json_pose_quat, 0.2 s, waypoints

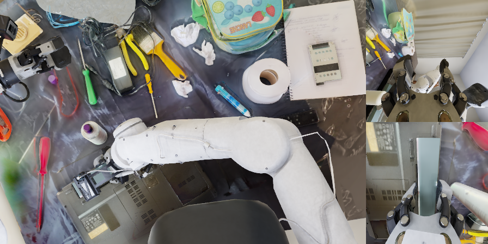R 302 202 56, -14 44 -89, 91 40 6, 48. L 564 227 324, 32 -95 -5, -6 -7 100, 66. Camera 193 15 1286, 17 -3 -99, -15 -99 0
{"right": {"position": [0.302, 0.202, 0.056], "rotation": [0.183, -0.524, -0.818, -0.152], "gripper": 0.048}, "left": {"position": [0.564, 0.227, 0.324], "rotation": [0.676, 0.718, 0.090, 0.139], "gripper": 0.066}}

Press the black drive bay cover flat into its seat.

{"right": {"rotation": [0.184, -0.525, -0.817, -0.152], "gripper": 0.038}, "left": {"rotation": [0.675, 0.719, 0.089, 0.139]}}
